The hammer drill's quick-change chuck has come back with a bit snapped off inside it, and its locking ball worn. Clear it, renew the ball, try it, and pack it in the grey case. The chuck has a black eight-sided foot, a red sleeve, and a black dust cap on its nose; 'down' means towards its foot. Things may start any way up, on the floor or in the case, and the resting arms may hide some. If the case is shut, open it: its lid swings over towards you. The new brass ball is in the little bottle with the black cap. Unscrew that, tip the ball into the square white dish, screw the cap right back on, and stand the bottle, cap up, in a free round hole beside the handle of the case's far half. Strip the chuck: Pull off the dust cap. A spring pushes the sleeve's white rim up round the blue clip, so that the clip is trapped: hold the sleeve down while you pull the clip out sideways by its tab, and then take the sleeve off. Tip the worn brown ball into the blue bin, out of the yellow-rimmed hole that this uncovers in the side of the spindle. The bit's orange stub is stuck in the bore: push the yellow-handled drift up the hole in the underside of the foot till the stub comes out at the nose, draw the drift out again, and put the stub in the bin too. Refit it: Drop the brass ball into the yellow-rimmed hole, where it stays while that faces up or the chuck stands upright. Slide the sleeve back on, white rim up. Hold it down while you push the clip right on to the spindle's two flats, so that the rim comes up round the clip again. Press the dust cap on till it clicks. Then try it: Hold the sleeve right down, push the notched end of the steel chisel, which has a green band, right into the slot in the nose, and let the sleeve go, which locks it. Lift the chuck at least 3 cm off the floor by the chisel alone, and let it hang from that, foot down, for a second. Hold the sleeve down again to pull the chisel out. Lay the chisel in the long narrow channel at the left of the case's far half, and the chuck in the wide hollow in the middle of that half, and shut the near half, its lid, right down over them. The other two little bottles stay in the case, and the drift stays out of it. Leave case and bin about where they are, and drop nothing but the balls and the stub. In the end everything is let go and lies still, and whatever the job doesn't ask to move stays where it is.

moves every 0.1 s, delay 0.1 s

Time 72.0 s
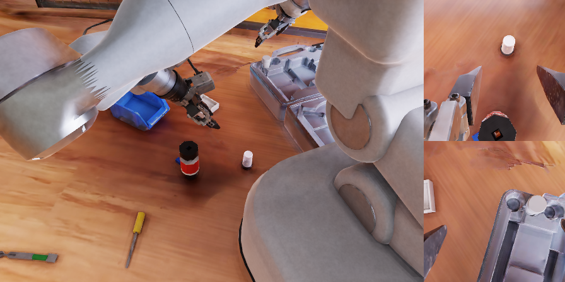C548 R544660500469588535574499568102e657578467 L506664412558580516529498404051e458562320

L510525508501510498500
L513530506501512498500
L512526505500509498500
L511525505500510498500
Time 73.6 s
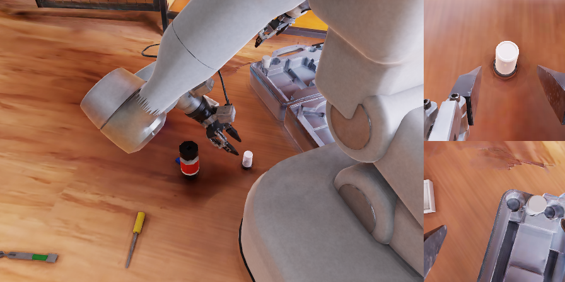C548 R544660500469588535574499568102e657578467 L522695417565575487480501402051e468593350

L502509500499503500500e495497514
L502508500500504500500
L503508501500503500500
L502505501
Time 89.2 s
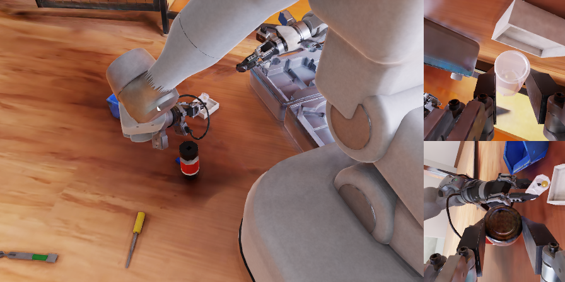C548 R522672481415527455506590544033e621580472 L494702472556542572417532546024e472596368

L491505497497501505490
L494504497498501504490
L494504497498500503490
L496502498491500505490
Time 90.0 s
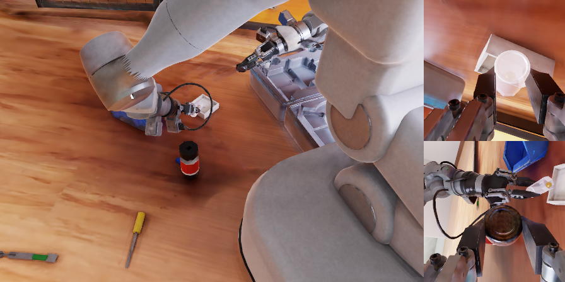C548 R523672481415527455506590544033e621580472 L489706469546571553412529537024e462586368

L503491504484501507490
L502492505484501508490
L502492505484501508490
L504493505491501504490
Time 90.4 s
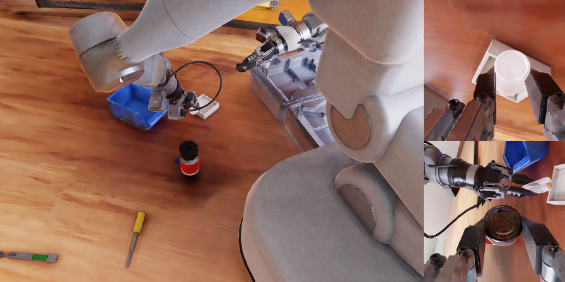C548 R523672481415527455506590544033e621580472 L489705469537587532409528530024e459582373

L503495505
L498501498
L498500498
L498500499
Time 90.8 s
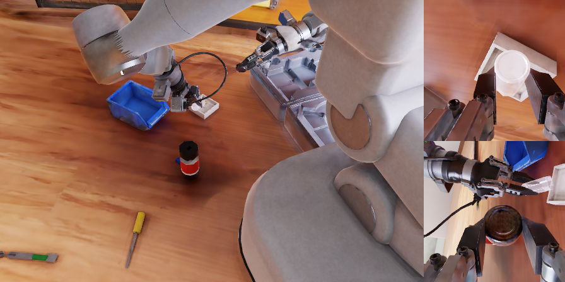C548 R523672481415527455506590544033e621580472 L490703470537588531409527531024e459581376

L498500499
L498500499
L498500499
L498500499
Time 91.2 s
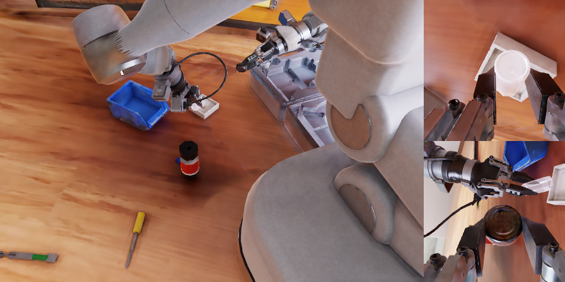C548 R523672481415527455506590544033e621580472 L490703470537588531409527531024e459581376

L498500499
hold
hold
hold
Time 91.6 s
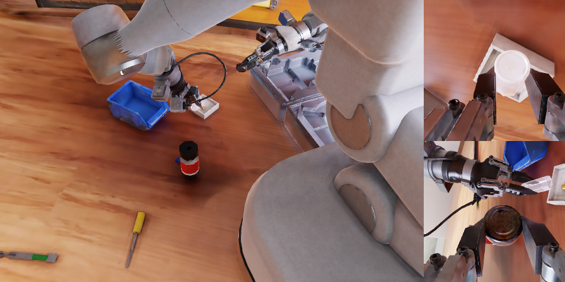C548 R523672481415527455506590544033e621580472 L489703470536588531409527530024e459581376

hold
hold
hold
hold
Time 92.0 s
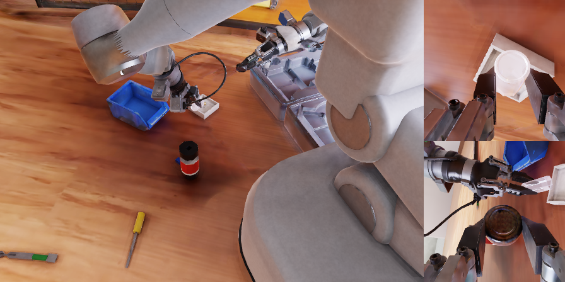C548 R523672481415527455506590544033e621580472 L489703470536588531409527530024e459581376

hold
hold
hold
hold
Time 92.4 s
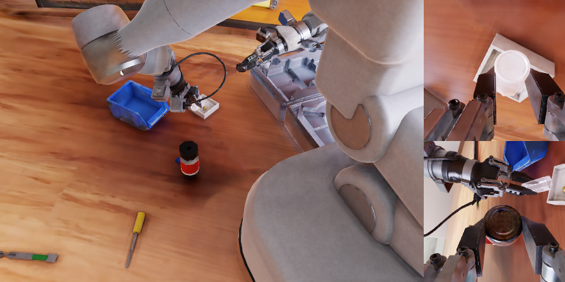C548 R523672481415527455506590544033e621580472 L490703470536588531409527530024e459581375

hold
hold
hold
hold
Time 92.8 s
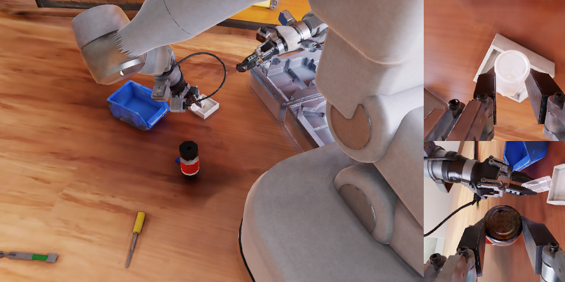C548 R523672481415527455506590544033e621580472 L490703470536588531409527530024e459581375

hold
hold
hold
L511490501504499495490
L522480501507498491490
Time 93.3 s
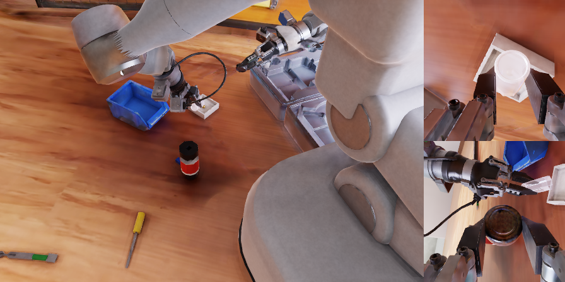C548 R523672481415527455506590544033e621580472 L491702471538586533409529530024e459581374

L531483499509498488490
L536489501510498486490
L536493498510498486490
L533494498510497486490
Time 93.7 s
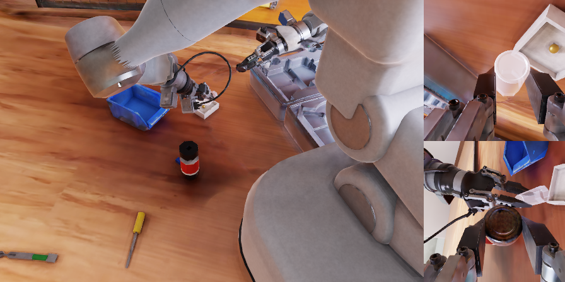C548 R523672481415527455506590544033e621580472 L504695471552572546415541532024e459583367

L533493498510497486490
L532494499509498486490
L530493499509498486490
L526493500510497486490
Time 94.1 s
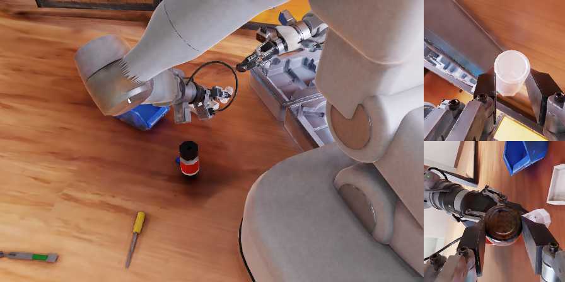C548 R523672481415527455506590544033e621580472 L516691471562554556422552536024e463588363

L523492498510497486490
L522492498510497486490
L515490499510497487490
L511489499509497487490
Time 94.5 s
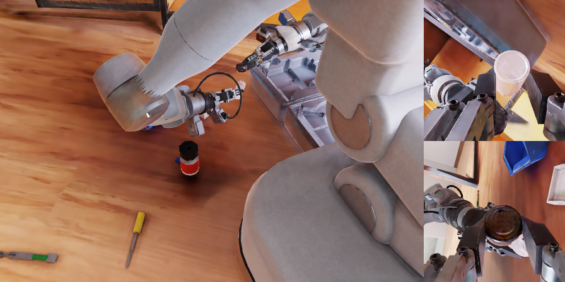C548 R523672481415527455506590544033e621580472 L526686471569530565433561542024e469595362

L496483505509498488490
L487478511509498489490
L486487510505498495490
L494498504
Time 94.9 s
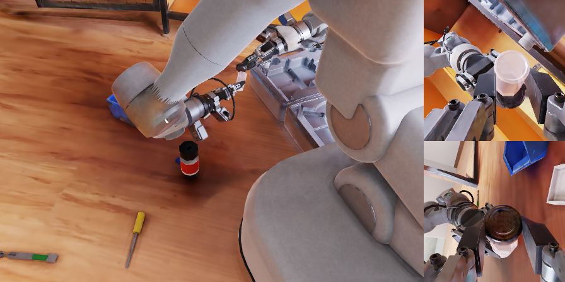C548 R523672481415527455506590544033e621580472 L525677474571509570443566549024e475599363

hold
hold
L501499503
L502498506
L503496509
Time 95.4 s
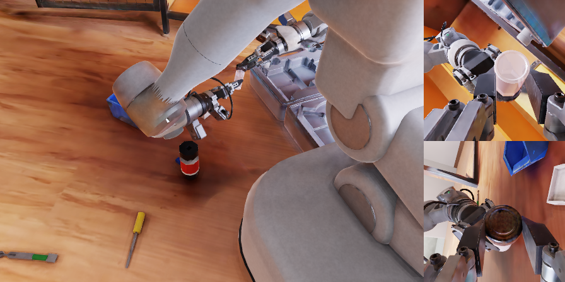C548 R523672481415527455506590544033e621580472 L525677475571509570443566549024e475600364

L504495511
L504494511
L505494511
R500500498 L503495509
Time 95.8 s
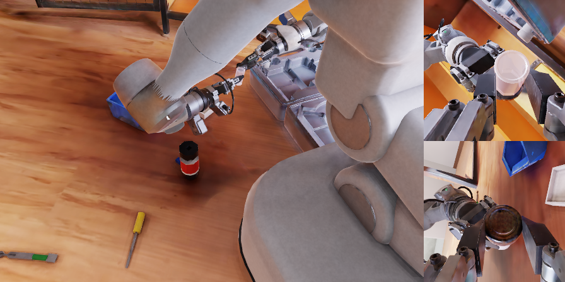C548 R523672482415528456506589544033e621580472 L526675479571509570443566549024e475599366

L502497504
L502498503
R500500498498503494490 L501498502502497507490
R500501498496506488490 L501499503504494513490
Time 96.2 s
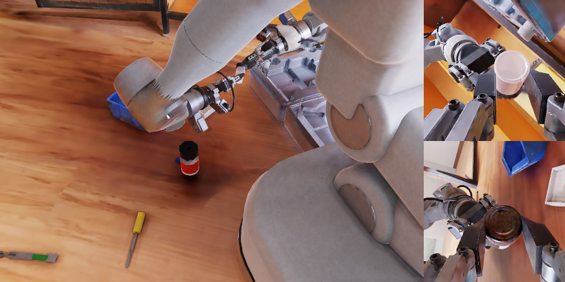C548 R523673483415529457508589544033e622579473 L526676479570511571441565548024e475599365

R500497495495506487490e528477514 L502495501505493513490
R500497495495506486490e525479511 L502495500504493513490
R499496495495506486490 L502495500505493514490
R499497495496506487490 L501495500505493514490
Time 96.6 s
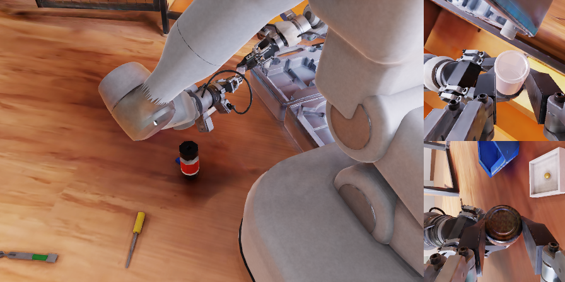C548 R523673483419546464534587535033e632570478 L525677480557522579422545544024e470596357

R500498495496506487490 L502496498504493513490
R500498495495506486490 L502497497505493513490
R500498497495506486490 L501497497505493513490
R500498497496507486490 L501498497504493514490
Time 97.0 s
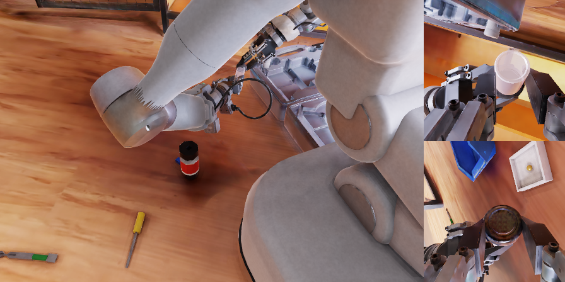C548 R523674483427560469555580525033e636563481 L525677479543527586410525537024e469594352

R501498498496507486490e496480508 L501499496504493514490
R501498499496506486490e493482507 L501500495504493513490e509506487
R501499500499503491490 L501501495502496507490e507505490
R500499501 L501501497
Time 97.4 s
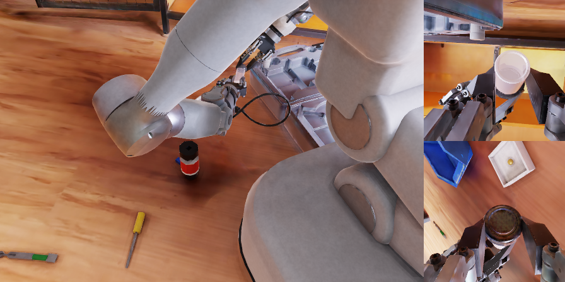C548 R524674481436571471570569516033e635558483 L525676478530529591405507529025e470595349

R499499503
R499499503
R499499503
R499499503
R499499503
R500499502
R500499502
R500499502
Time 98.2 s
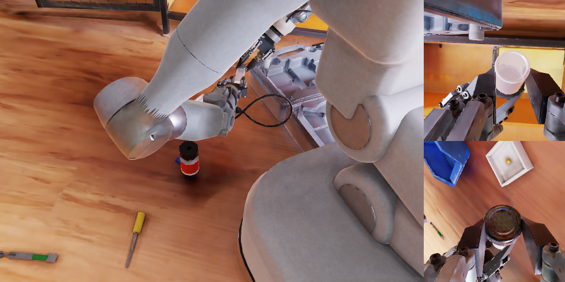C548 R523674481436571471570569516033e635557483 L524676478530529591405507529025e471595348

R500499502
R500499502
R500499502
R500499502 L500501499500500500540
R500500502 L500501499500500500540
L500500500500500500540
R500502497 L499498502500500500525
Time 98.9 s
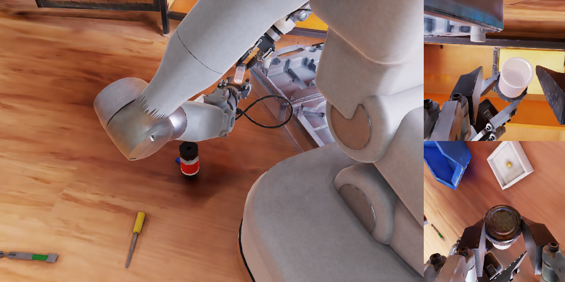C548 R523673483436571472570569516033e635557483 L525677477530529591405507529062e471595347

R500502497 L499498503501500500512
R500502497 L500496503501500500505
R500501496 L500497503
R500501495 L501496503
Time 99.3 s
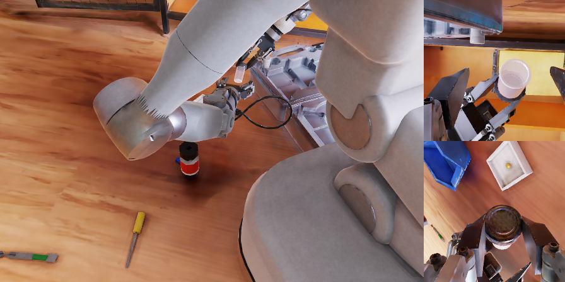C548 R523673483436572473570569516033e635557483 L524678477530530591405507529074e470595347

R500501495 L500496504
R500502495 L496492490500498499500
R500502496 L491489476499496499500
R500502496 L490489469498496499500
R511501507504502497490 L493489475497493498500
R523501518508504494490 L494491481495489497500
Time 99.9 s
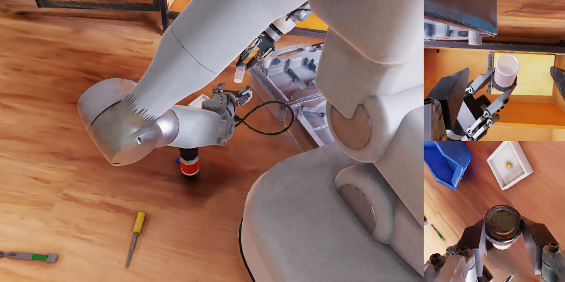C548 R524673485436573475572568517033e637556483 L519676466523534591403507522074e467590339

R526500519508504494490e525493498 L498493484495490497500
R525500517508504494490e525497496 L495493484495490497500
R524499517509505494490 L491493483494489497500
R524500517509505494490 L493493483494490497500
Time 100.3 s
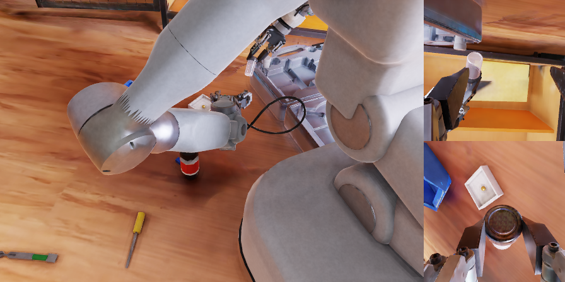C548 R534673494442581489578559519033e644553483 L517675459511541590401511507074e466586334

R525499517508504494490 L493492483494490497500e501493485
R528500517509504494490e521498494 L490492482494489497500e502493485
R528500519509505494490e521500493 L490492482495489497500
R527500516508505494490 L489493482494489498500
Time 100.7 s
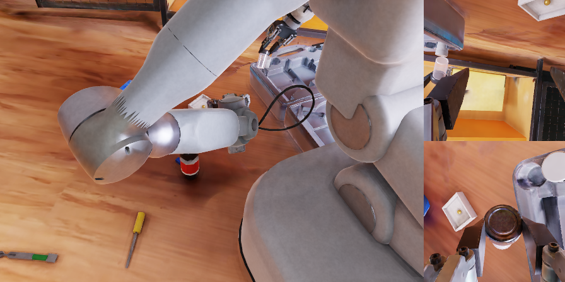C548 R546673504449586505585549521033e652550481 L512674450499551586401514491074e466583328

R527500516508504494490 L488493481494489498500
R528500517509505494490 L489492482495490497500
R529501518509505494490 L488494481494490497500
R529501516508504494490 L487493481494489498500
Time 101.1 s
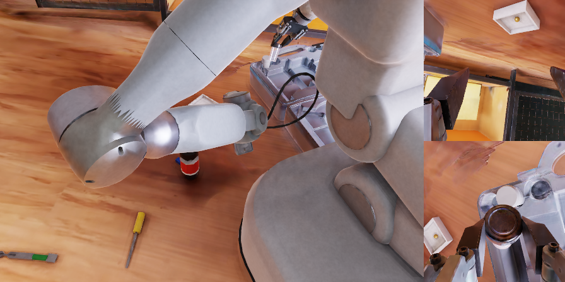C548 R557672513458588521590539519033e658549480 L507673440487559580404514475074e465579324

R530501518509505493490e513503494 L488492481494489498500
R518502509505503496490e509505495 L494494490497494498500
R516503506504503497490 L493495490497494498500
R524502514507504495490 L488498483495491498500
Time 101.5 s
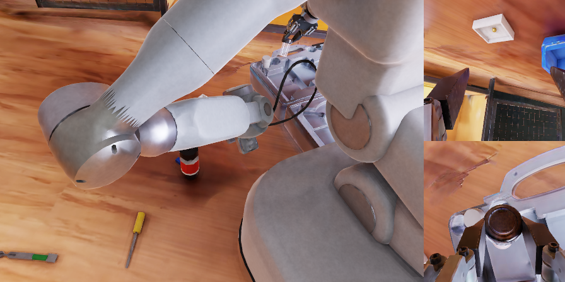C548 R567672520466588533594530517033e662548478 L502672433479566572408513462074e464576322

R532504517509505493490 L488497481494489498500
R531504517509505493490 L488498481494489498500
R531505515508504493490e507507495 L489498481494490497500
R532506515508505493490e508509494 L488500480493489498500
